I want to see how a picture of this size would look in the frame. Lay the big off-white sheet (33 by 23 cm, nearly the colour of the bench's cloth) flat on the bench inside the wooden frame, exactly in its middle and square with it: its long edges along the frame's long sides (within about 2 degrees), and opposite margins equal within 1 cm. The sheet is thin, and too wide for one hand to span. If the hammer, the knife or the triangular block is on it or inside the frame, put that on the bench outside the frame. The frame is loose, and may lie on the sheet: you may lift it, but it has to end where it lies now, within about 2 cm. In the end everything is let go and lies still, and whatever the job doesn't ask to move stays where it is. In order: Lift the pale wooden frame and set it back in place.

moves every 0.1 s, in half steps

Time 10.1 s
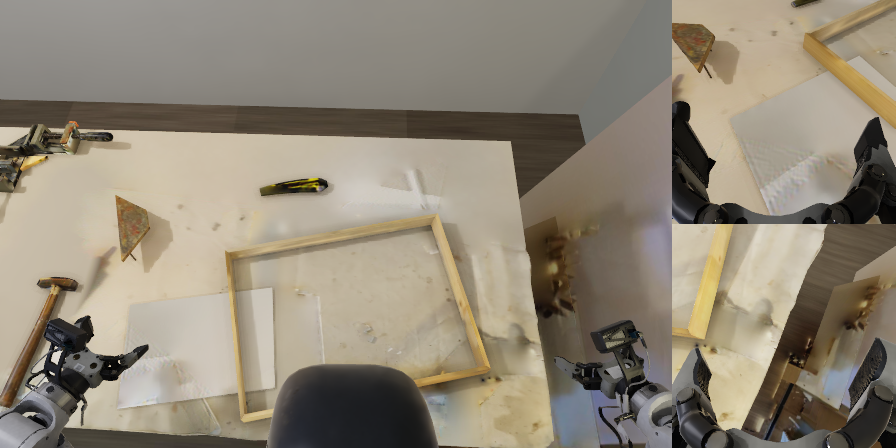C560 R616737320473559576594500533121e608744211 L392738328539529587591499459121e412755221

R480508518494502499460
R462518534489504498460
R447520544487500494460e547452506
R447518544485500495460e559434507
R450526540481500493472
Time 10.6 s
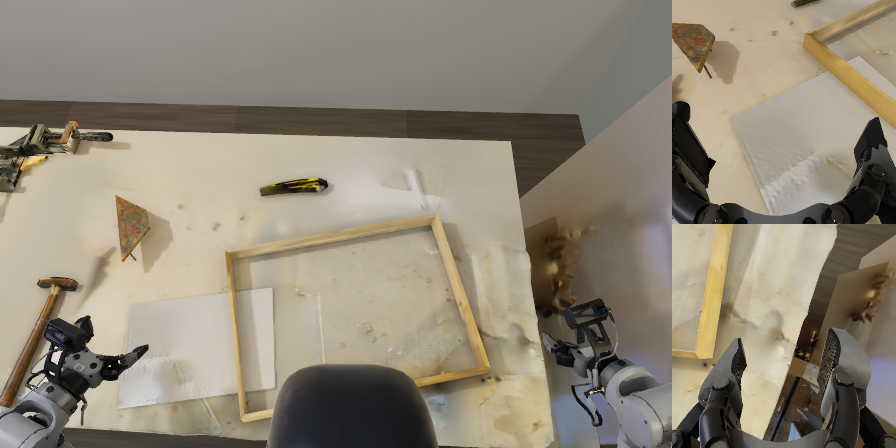C560 R607741329477567571596502529058e616736214 L392738328539529587591499459121e412755221

R450526540483500492486
R449522543486500493500
R449518543487500494500e553416549
R452520543487502494500e555398555
R455522541485500491500
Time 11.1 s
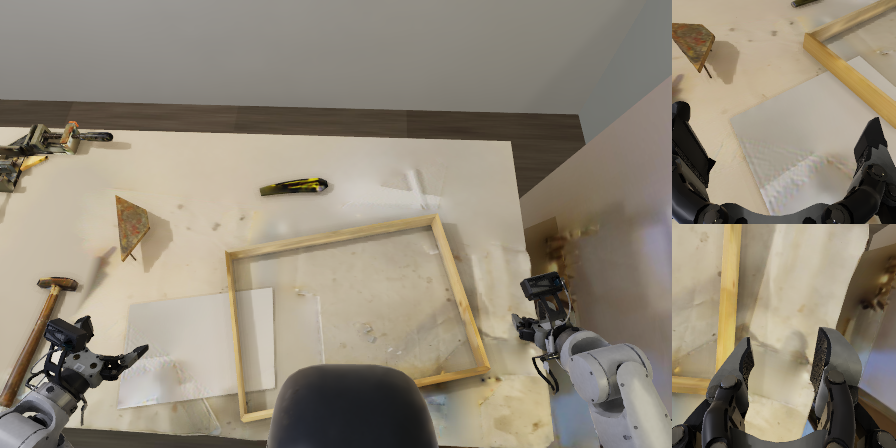C560 R594747340480575563597504526051e626720225 L392738328539529587591499459121e412755221

R459518536486498493500
R483510525489502490500
R486510530489506490500e483552566
R465508545490504495500e462604589
R431506555491500504500
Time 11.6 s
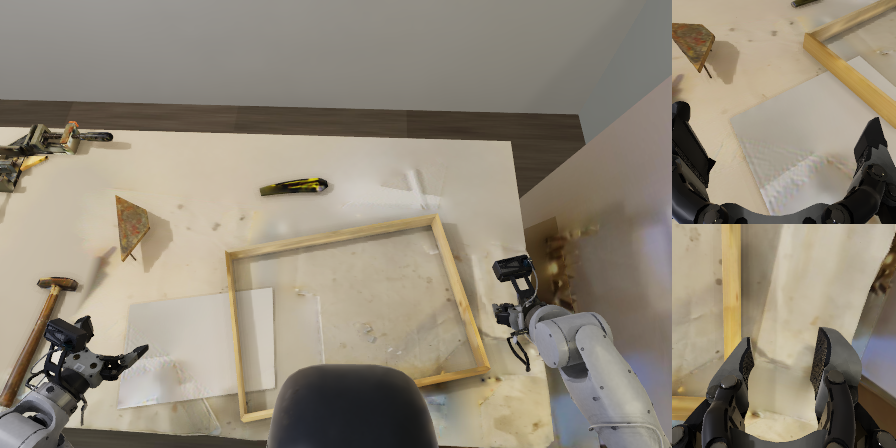C560 R587753347487584553597500523051e627717242 L392738328539529587591499459121e412755221

R435508554489502502500
R438512552488502500500
R444514546490502499500e466506579
R453512538490502499500e475488564
R467508531492500498500
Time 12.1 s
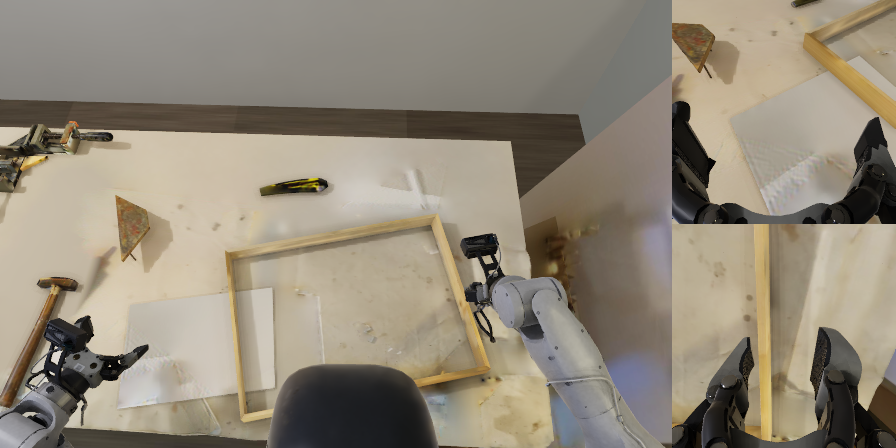C560 R575757357489589545598501520051e618723261 L392738328539529587591499459121e412755221

R480502518
R483504514497500499500
R485506514496502498500e496476524
R481506515494502499500e497468525
R492502513
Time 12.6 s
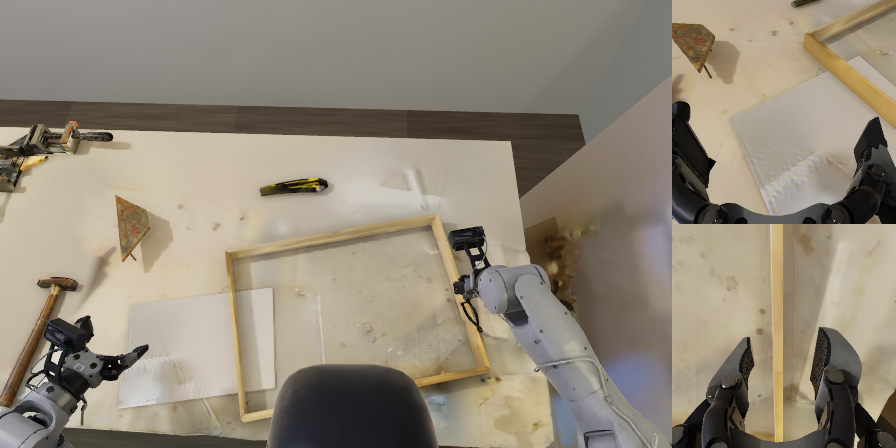C560 R571758361490591541598501520051e616720268 L392738328539529587591499459121e412755221

R495500510
R491502508497500499500
R491504508e500476514
R489504509e503470515
R498502508498502497500
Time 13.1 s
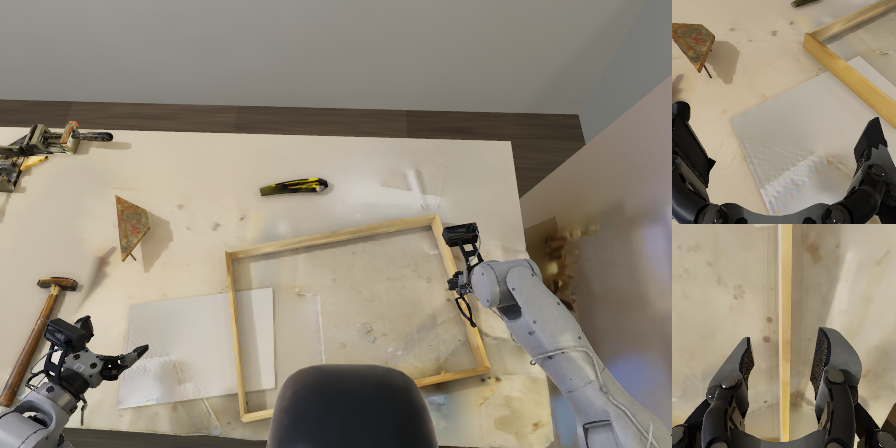C560 R569759363491591540598501519051e615717271 L392738328539529587591499459121e412755221

R502500506
hold
Re503488501
Re504488499
R506498501
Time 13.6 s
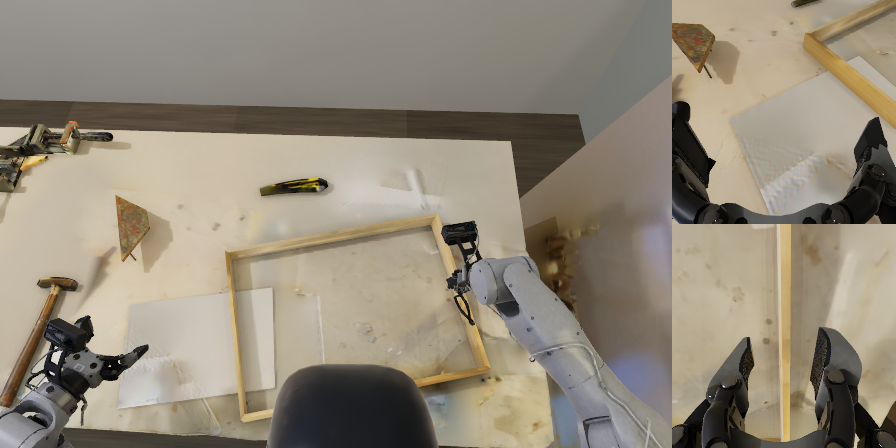C560 R568759363492592539598501519051e615715272 L392738328539529587591499459121e412755221

hold
hold
hold
hold
hold
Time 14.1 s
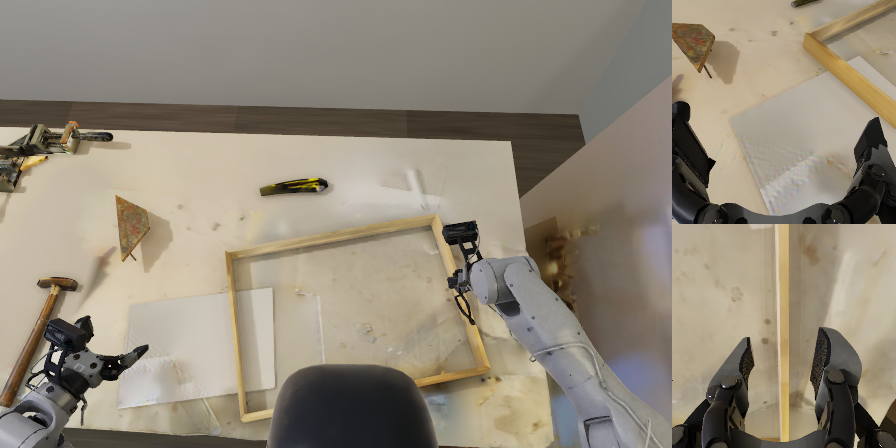C560 R569759363492592539598501519051e615715272 L392738328539529587591499459121e412755221

hold
R500520500
R502536499
R501544494
R502528496
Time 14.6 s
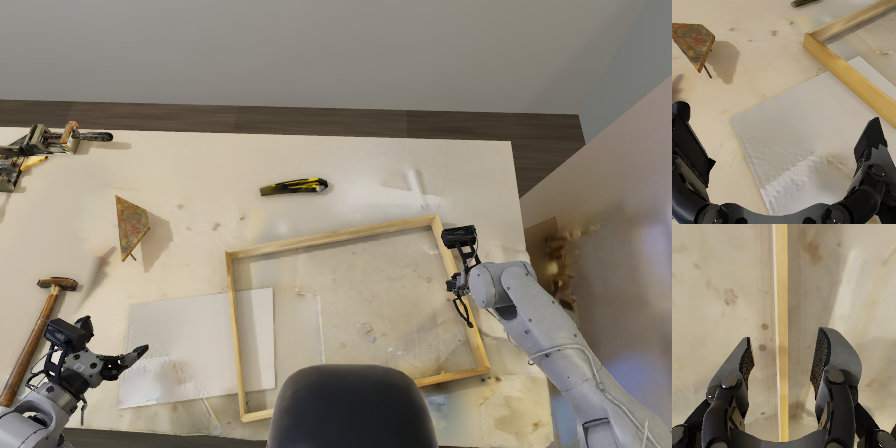C560 R569764363492592539598501519051e615716271 L392738328539529587591499459121e412755221

R501522497e504492499
R500522500e504488499
R504520499
R503514501
R500514500
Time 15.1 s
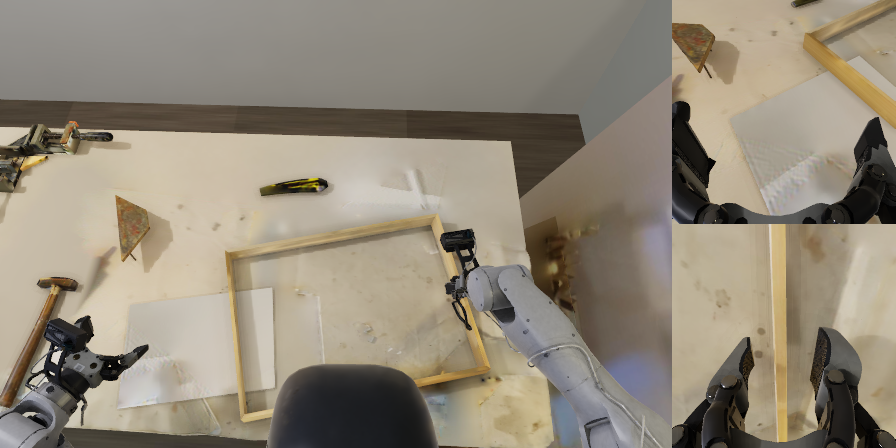C560 R569768364492591540598501518051e616715271 L392738328539529587591499459121e412755221

R499516498
R498516497
R498514497
R499512498
R499508498e503492501
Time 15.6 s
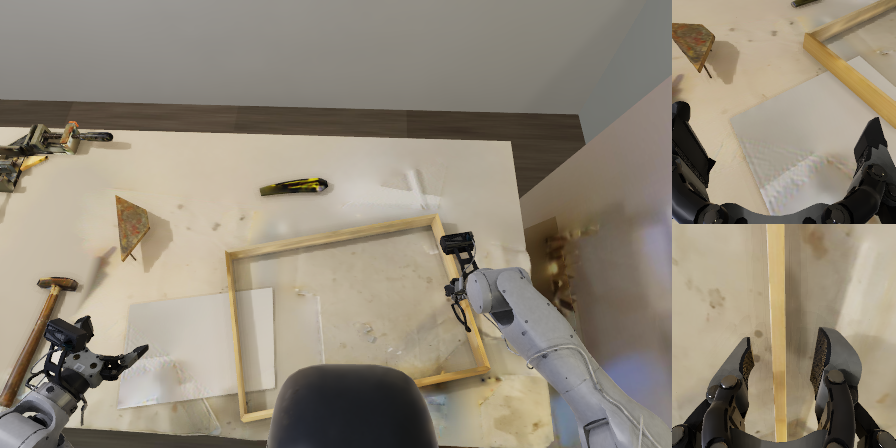C560 R569771363491592539598501518051e615716270 L392738328539529587591499459121e412755221

R497504499e501490502
hold
hold
hold
hold
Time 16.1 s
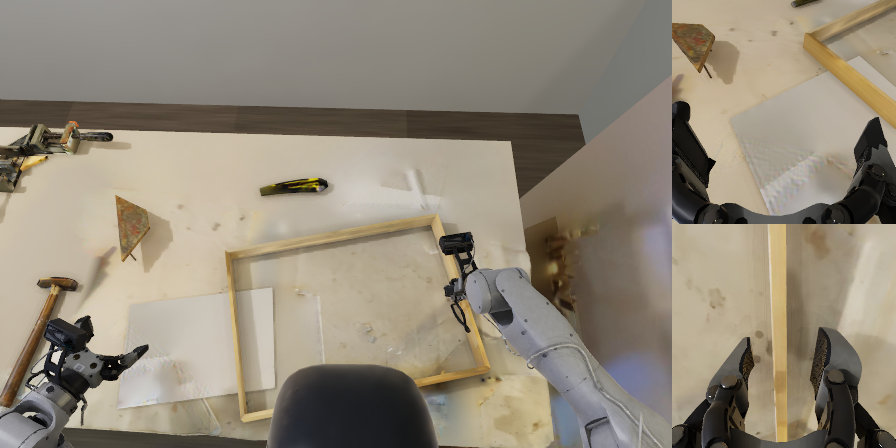C560 R569771363492592539598501519051e616715271 L392738328539529587591499459121e412755221

R500502500500498500460
R500502500500498500460
R502500499500500500462
R501500497500500500481
R500500500500500500492
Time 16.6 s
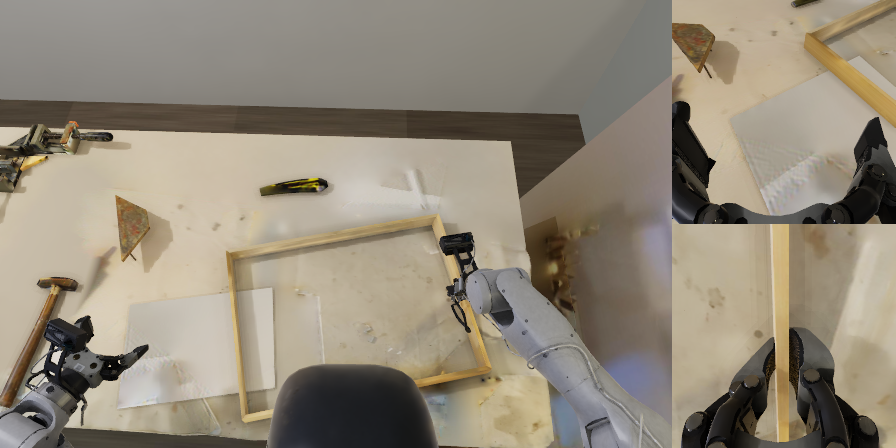C560 R569772363492592539598501519009e616715270 L392738328539529587591499459121e412755221

R500500500500500500492
R500500500500500500492
R498492501499500506492
R500486500498500511492
R503478501498500511492
R505476504498502511492
R501482504500500507492
